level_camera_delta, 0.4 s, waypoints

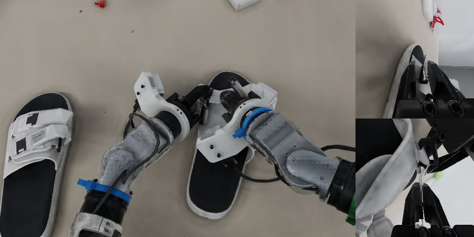R 84 596 340, -29 61 74, -57 -73 38, 2. L 44 614 359, 56 38 74, 42 -89 14, 15. Camera 661, 0 89 45, 100 0 0

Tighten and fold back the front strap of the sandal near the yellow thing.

R500500500500500500498 L502496502501501500494
